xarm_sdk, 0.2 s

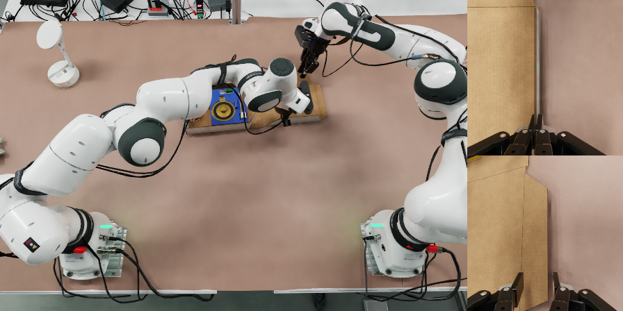R 660 -275 29, -34 30 -89, 94 9 -33, 40. L 429 -183 33, 1 -17 -99, -100 -9 1, 4. Camera -91 14 1037, 34 1 -94, 0 -100 -1
right.set_servo_cartesian([659.7, -274.7, 29.1, -159.5, -18.4, 88.7])
right.set_gripper_position(378)
left.set_servo_cartesian([429.5, -182.7, 32.6, 179.6, -9.9, -84.9])
left.set_gripper_position(36)

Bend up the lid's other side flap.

right.set_servo_cartesian([660.4, -273.2, 24.5, -160.6, -18.6, 88.4])
right.set_gripper_position(379)
left.set_servo_cartesian([429.2, -182.6, 32.6, 179.6, -9.9, -84.9])
left.set_gripper_position(0)
